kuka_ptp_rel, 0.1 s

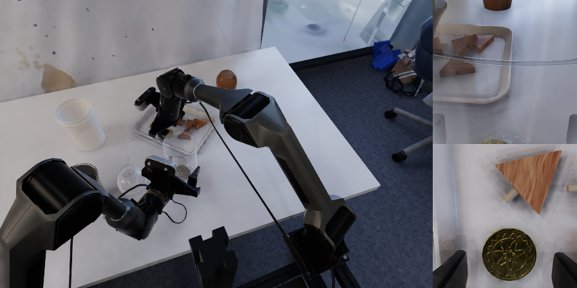R joints 20 139 -115 5 57 -16, 465 -33 30, 17 15 -97, 65 -76 0, 56. L joints -59 123 -38 -15 -63 0, 300 -45 53, 71 -62 -34, -65 -76 0, 82. Camera -119 -6 718, 56 -19 -81, -31 -95 0

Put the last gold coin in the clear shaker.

R: PTP_REL {A1 0.03, A2 0.18, A3 0.22, A4 0.02, A5 -0.40, A6 -0.02}
R: GRIP(55.7)
L: GRIP(72.1)
